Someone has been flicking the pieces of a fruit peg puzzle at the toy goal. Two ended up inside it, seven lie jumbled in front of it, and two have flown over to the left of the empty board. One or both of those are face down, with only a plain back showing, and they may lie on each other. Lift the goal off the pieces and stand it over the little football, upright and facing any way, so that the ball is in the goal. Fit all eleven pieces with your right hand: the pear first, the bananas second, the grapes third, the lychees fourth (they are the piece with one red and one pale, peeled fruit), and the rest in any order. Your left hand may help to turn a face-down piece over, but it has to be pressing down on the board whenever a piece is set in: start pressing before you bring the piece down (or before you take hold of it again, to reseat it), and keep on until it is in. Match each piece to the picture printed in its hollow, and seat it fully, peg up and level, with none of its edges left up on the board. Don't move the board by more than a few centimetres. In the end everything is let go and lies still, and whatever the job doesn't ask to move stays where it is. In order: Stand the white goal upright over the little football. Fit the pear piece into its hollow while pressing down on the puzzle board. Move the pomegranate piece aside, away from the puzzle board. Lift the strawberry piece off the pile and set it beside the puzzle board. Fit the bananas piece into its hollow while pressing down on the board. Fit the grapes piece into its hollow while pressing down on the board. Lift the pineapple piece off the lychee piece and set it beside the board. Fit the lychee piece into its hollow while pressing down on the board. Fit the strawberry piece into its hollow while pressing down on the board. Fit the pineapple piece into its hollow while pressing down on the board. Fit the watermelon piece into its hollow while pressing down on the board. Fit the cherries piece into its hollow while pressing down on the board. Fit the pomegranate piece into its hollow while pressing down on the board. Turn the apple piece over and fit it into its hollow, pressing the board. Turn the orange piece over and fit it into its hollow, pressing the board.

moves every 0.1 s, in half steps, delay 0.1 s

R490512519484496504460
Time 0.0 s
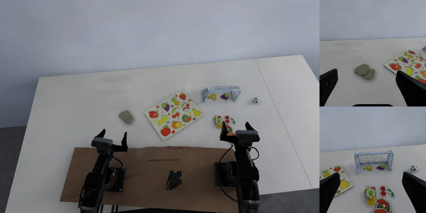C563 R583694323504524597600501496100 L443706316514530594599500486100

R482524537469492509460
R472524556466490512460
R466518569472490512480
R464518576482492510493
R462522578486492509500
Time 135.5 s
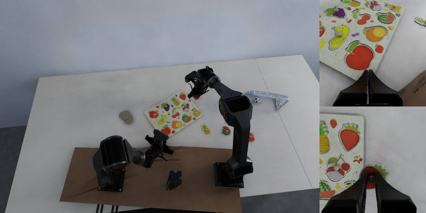C563 R547730383495599510576497565011 L503744320538568563586500449000

R435496513497450497490 L489520486491500506500
R435498513498448498490 L489520486491500506500
R435500513498448498490 L491520486491500506500
R440508514500450500490 L489520486491500506500
R445512512500456500490 L489520486491500506500
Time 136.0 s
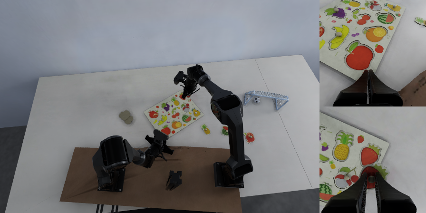C563 R534731386493599508549497587011 L503744320538568563586500449000

R459512509498464500490 L489520486491500506500
R477516505498478500490 L489520486491500506500
R492518502498488502491 L489520486491500506500
R498518502498492502490 L489520486491500506500
R501518504 L489520486491500506500
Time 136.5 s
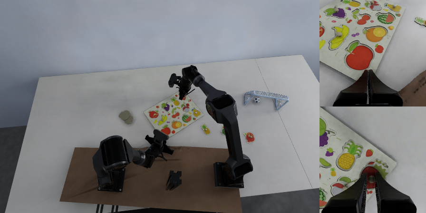C563 R529736387491599506534498594011 L503744320538568563586500449000

R503518505 L489520486491500506500
R505518505 L489520486491500506500
R505518505498498502491 L489520486491500506500
R505516505 L489520486491500506500
R505510503 L489520486491500506500
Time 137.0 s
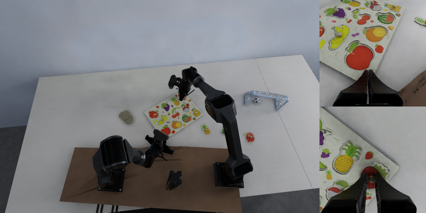C563 R529739388490599505532498595011 L503744320538568563586500449000

R505504503 L489520486491500506500
R505500503 L489520486491500506500
R504500501 L489520486491500506500
R504500501 L489520486491500506500
R504500501 L489520486491500506500
L489520486491500506500
L489520486491500506500
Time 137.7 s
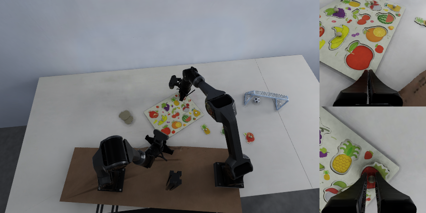C563 R530740388490599505532499595011 L503744320538568563586500449000

L489520486491500506500
L489520486491500506500
L489520486491500506500
L489520486491500506500
L489520486491500506500
R502504500500500502490 L489520486491500506500
R502506500499500506490 L489520486491500506500
R504510501 L489520486491500506500
R505510503 L489520486491500506500
R503508503 L489520486491500506500
R501508504 L489520486491500506500
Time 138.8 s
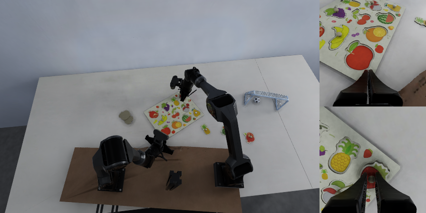C563 R531741388487599504532500595011 L503744320538568563586500449000

R500506502 L489520486491500506500
R500504502 L489520486491500506500
L489520486491500506500
L489520486491500506500
L489520486491500506500
L489520486491500506500
L489520486491500506500
